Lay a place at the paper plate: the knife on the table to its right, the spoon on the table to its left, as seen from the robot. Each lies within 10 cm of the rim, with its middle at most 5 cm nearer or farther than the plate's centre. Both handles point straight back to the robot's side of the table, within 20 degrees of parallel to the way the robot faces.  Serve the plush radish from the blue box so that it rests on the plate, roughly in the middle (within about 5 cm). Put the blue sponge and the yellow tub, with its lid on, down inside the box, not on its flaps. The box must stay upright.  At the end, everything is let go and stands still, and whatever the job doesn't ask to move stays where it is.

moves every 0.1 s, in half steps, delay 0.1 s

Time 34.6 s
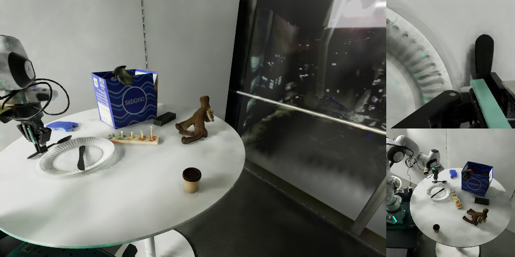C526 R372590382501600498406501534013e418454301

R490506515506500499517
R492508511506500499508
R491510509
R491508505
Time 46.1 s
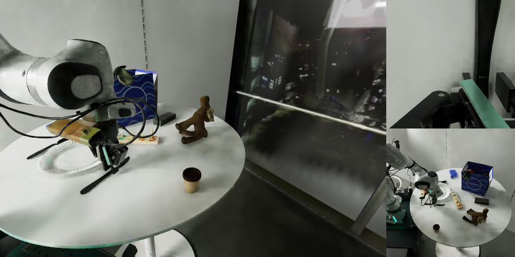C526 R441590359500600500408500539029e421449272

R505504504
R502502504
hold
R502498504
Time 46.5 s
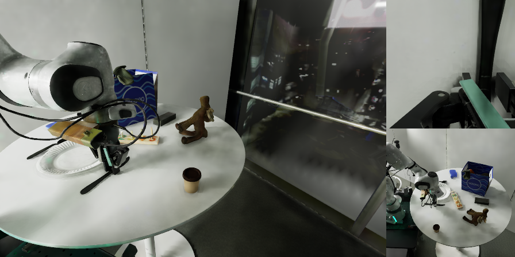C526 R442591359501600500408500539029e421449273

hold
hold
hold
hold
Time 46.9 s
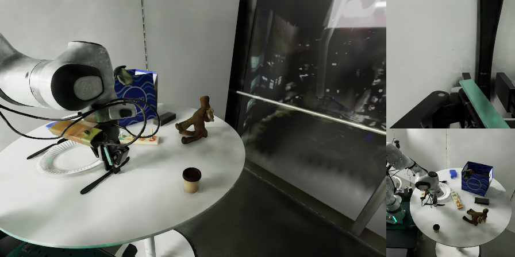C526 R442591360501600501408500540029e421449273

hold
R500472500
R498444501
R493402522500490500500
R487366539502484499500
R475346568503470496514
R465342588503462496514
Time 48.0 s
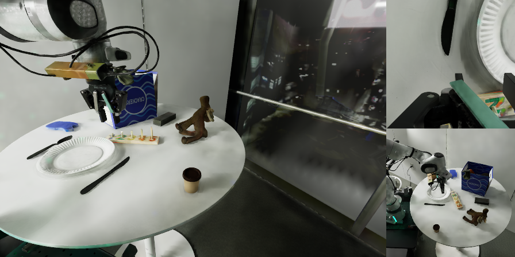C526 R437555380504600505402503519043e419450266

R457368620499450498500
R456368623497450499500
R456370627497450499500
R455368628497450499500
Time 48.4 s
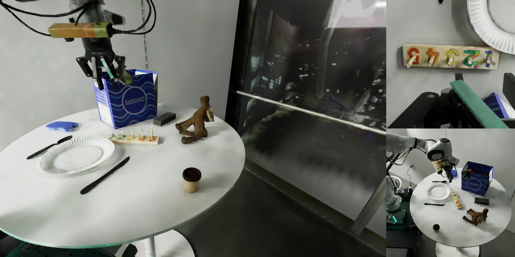C526 R433534397506599509400506497043e421449274

R452374636497448499500
R451378642500446500500
R445392653500442500500
R444404663500438500500
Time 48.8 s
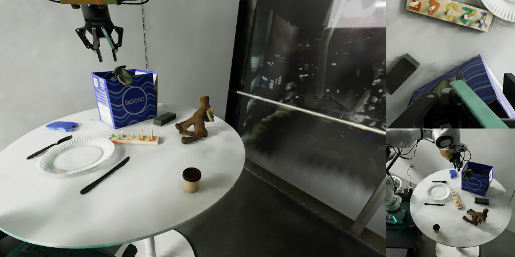C526 R428514416505599512404509474043e423451288

R440436670501436502500
R441462674501436502500
R447490648499446503500
R454504622499454503500
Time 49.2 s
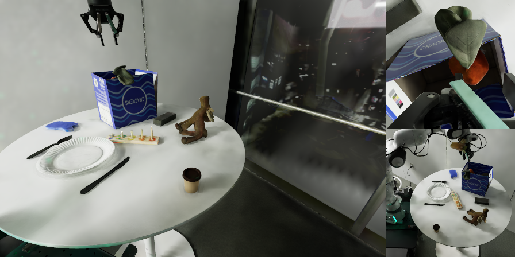C526 R421504439503599516415511449043e426457309

R464502578500468504500
R473494544500478504500
R477484517499484503500
R479478502499488503500
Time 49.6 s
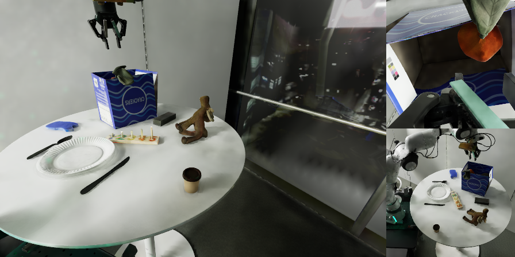C526 R419508451501599516421511440043e427466323

R476480497498488501500
R478486496498490501500
R480492497498492501500
R488498499
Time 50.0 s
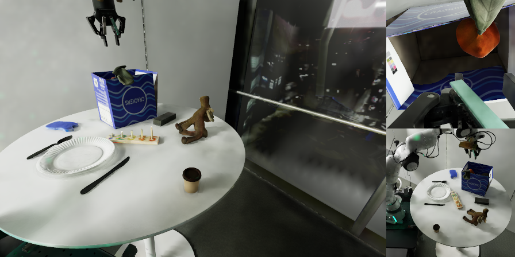C526 R417505451500599516423510437043e427467325

R496502500
hold
hold
hold
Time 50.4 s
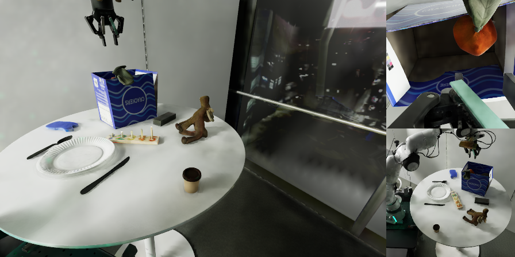C526 R416505451499599516424510435043e426468326

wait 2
R507524492496500500500
R513552486488498499500
R522600477479498500500
R532638470472498499500
R527654474477500499500
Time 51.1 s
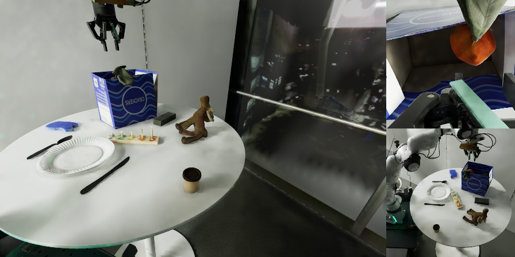C526 R418513450500600509425506434043e427469327

R519654481484500499500
R510620488493500499500
R504588491
R502548492
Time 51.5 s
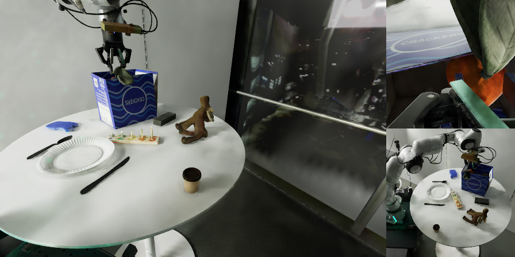C526 R420534448499600499425499434043e429471330

R502520492
R505506493
R505502493
R505502493506500499460
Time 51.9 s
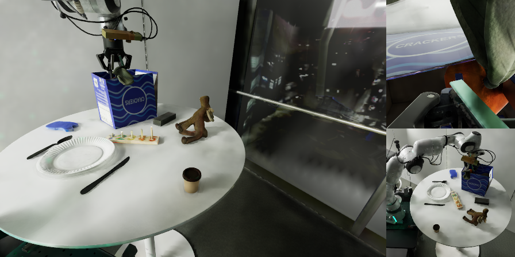C526 R420539448499600498425498434043e429471330

R505502493506500499460
R505504488504500498461
R505506484499500498471
R502508487499500498480
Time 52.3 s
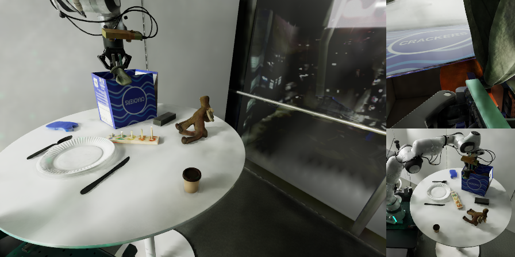C526 R420538448499600501425500434017e429470328

R502508492499500498488
R502478495497500499488
R501448497497500499489
R499392498
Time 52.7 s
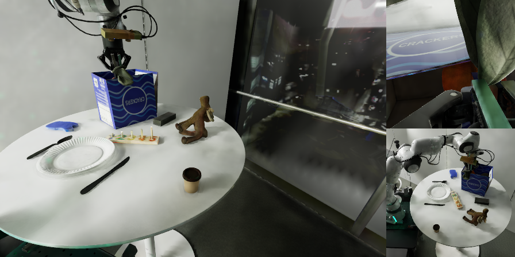C526 R421537447500600501425501434012e429468327

R499340503501500502490
R495310512514500501490
R491304518527500504490
R489340517529500503490
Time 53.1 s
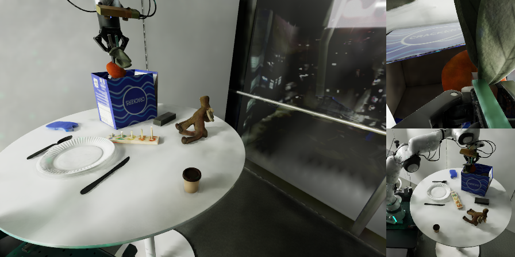C526 R421517447500600506425504434011e429467325

R490376512524500503490
R492428511515500503490
R496466514506500503490
R497490515
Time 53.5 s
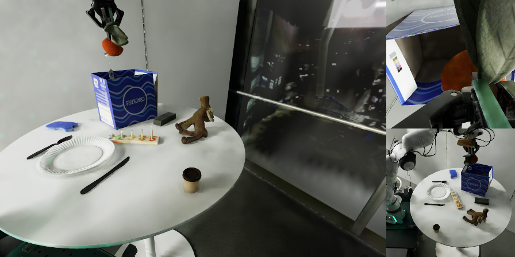C526 R420498447501598518425513435011e428464320

R497498515
R497498515
R495496516
R497496515
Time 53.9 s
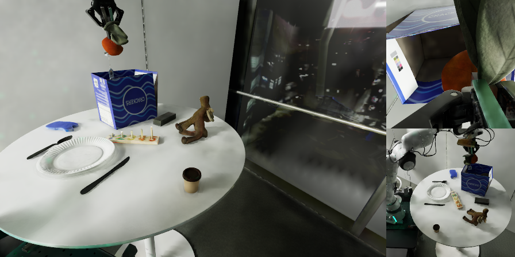C526 R420498447501598518425513435011e428464320

R496492514
R496490509
R495488503
R495490498
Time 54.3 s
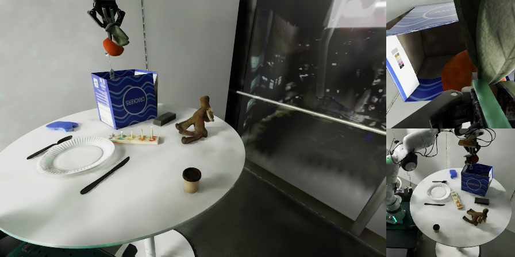C526 R420498449500598518425512435011e428465322

R496494497
R496498497
Re492494493
hold
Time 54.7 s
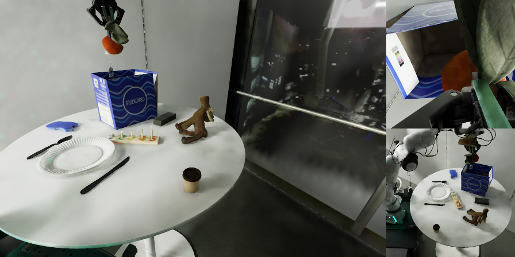C526 R419497449499598518425512435011e428466323

hold
hold
R504498498
R504498498
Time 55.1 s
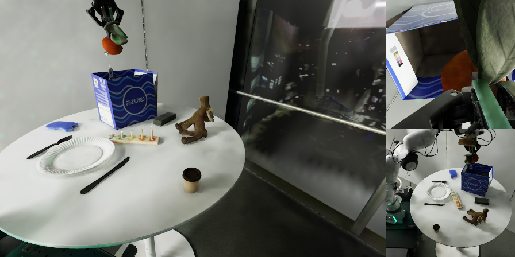C526 R419498449500598518425512435011e427466323

R503498496
hold
hold
hold
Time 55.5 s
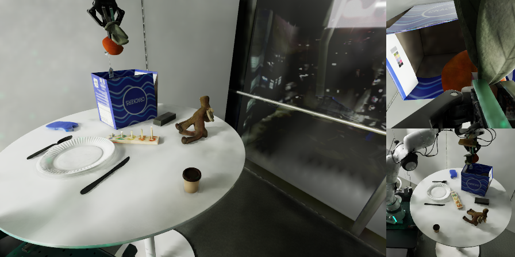C526 R419498449499598518425511435011e427466323

hold
hold
hold
hold
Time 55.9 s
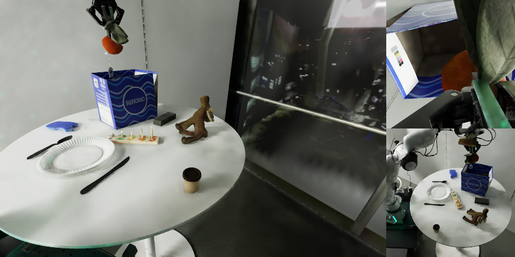C526 R419497449499598518425511435011e427465323

R501504497
hold
hold
hold
hold
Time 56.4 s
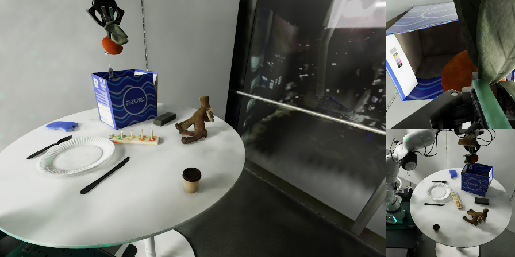C526 R419497448499598518425511435011e427465323

hold
hold
hold
hold
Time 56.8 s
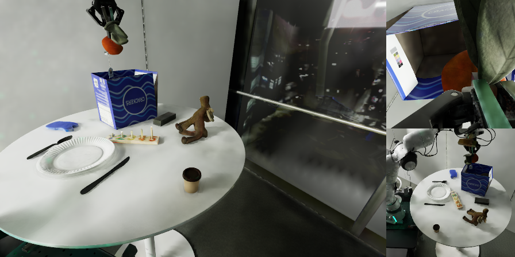C526 R419497449500598518425512435011e427465322

hold
R498510479496498509490
R496520454490498515490
R498540411478496527490
R498554377471492536490
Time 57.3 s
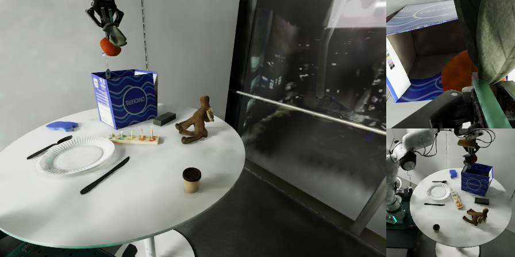C526 R418499446494599515425505434011e428464320

R497574345464490544490
R495586328461488546490
R489602325460488544490
R486610329462488543490
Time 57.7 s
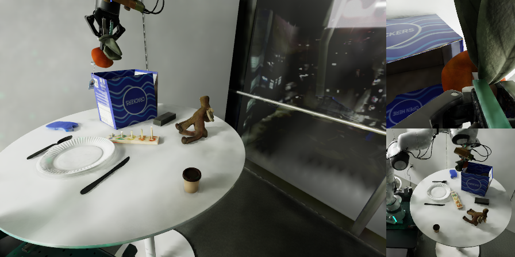C526 R418510427470596498430477433011e431458311

R482622338465488541490
R482626347467488540490
R482632355470488536490
R483632364471488536490
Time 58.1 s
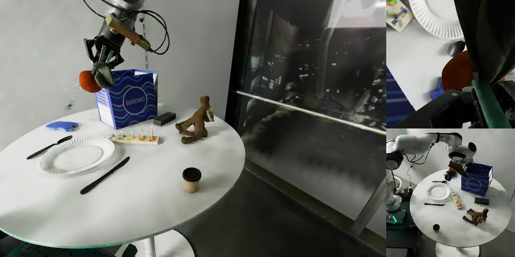C526 R417530405451585479441450437011e432455303

R483632373473488535490
R482630381476488535490
R484626406480490531490
R487626432484492525490
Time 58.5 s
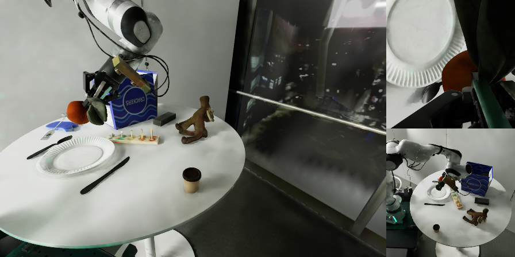C526 R416552385439571465454432443011e434455303

R489614467491494516490
R489604492496494509490
R490580507498496505490
R491562514500496504490
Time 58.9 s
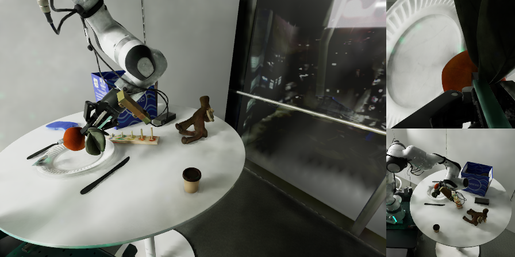C526 R416570377434564460460425447010e437458309

R492536515
R492516515
R492502515501494502520
R493496517503494501520
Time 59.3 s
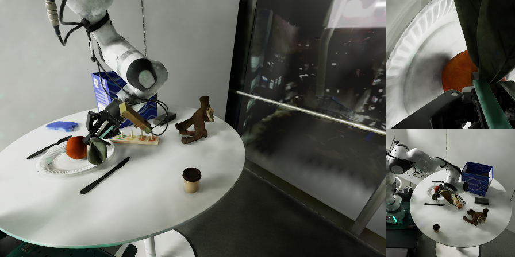C526 R416577377433563460461425447011e439460312

R493496517503496501519
R492496515501496502509
R496498514
R498500508
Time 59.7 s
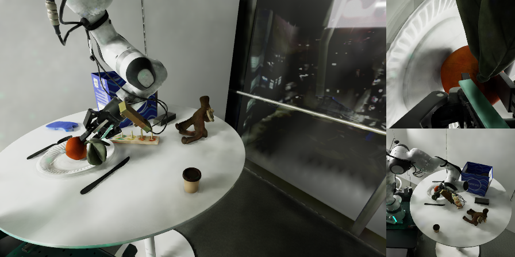C526 R415576378434563460462425445030e439460312

R500502504
hold
hold
R500498496
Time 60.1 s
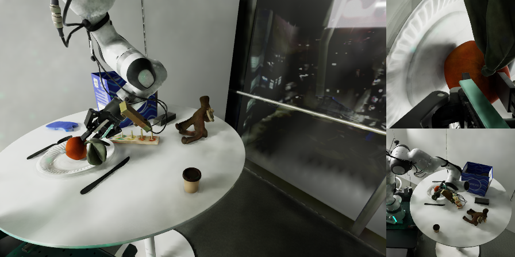C526 R414577379433563460462425445030e440461314

R502496495
R502496495
R503498496
R503498496
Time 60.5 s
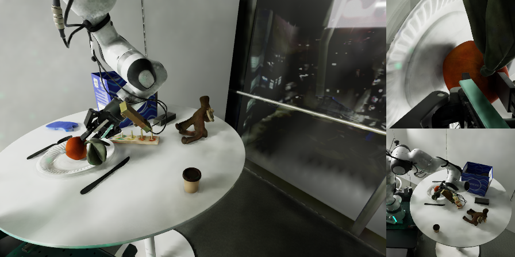C526 R414577379433562459463425446030e440461314

hold
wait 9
R515480508
R530462518
R545436537503502496500
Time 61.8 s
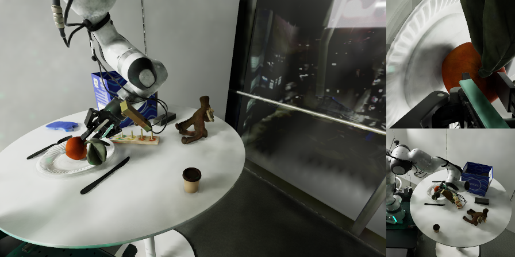C526 R415575379434562459463425445030e440461314

R553418553506502494500
R498432573523508483531
R443452589540512472531
R384476593552516461528
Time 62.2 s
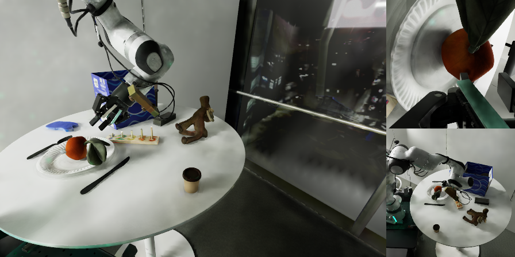C526 R421565387436568464458430442037e438459311

R345490591559520457519
R332498580561524457509
R340502574561526457500
R360504565558528460500
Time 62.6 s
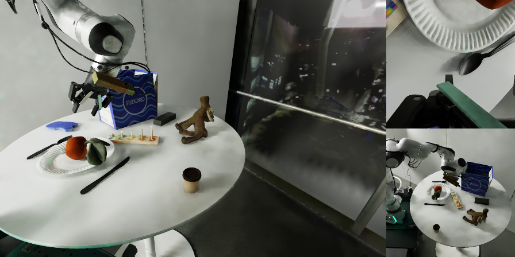C526 R399562404452587492441461429061e428454302

R379506562556528464500
R413510550543524470500
R437510540533518478500
R470510525520512487500
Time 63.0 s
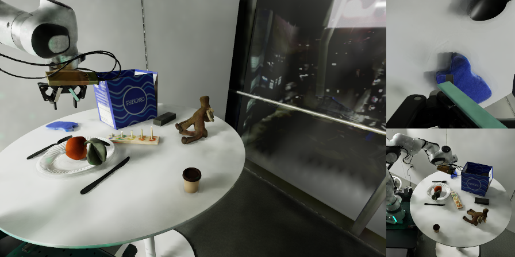C526 R378561414470593521429493430060e420452295

R492512515511508494500
R503512510506506499500
R505514509504504500500
R504514507
